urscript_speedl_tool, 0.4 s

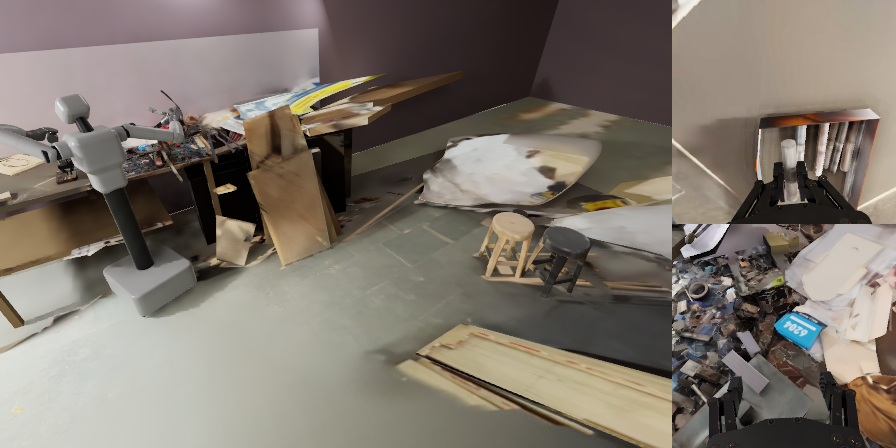R -1462 953 2660, -82 57 10, 14 1 99, 72. L -1819 1055 2110, -1 100 -1, -79 -1 -62, 12. Camera 1097, 0 57 82, 100 0 0

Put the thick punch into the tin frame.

speedl(in_tool([0.000, 0.000, 0.000, 0.00, 0.00, 0.00]), a=5) # right
rq_move(0) # right
speedl(in_tool([0.002, -0.024, 0.000, 0.01, 0.00, 0.21]), a=5) # left
rq_move(255) # left
